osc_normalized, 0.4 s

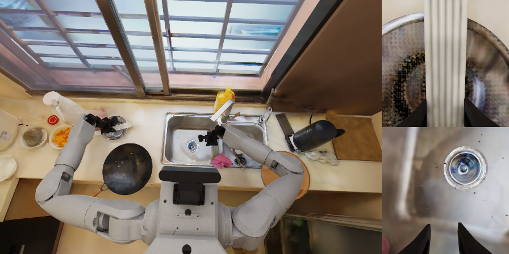R 470 -116 -16, -14 35 -93, 98 19 -7, 30. L 526 538 56, 11 -37 -92, -95 -32 1, 36. Camera 76 2 1281, 37 0 -93, 4 -100 1

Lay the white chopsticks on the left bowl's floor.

[-0.049, -0.199, 0.241, 0.009, 0.003, -0.007, -0.09, 0.000, 0.000, 0.000, 0.000, 0.000, 0.000, 0.29]
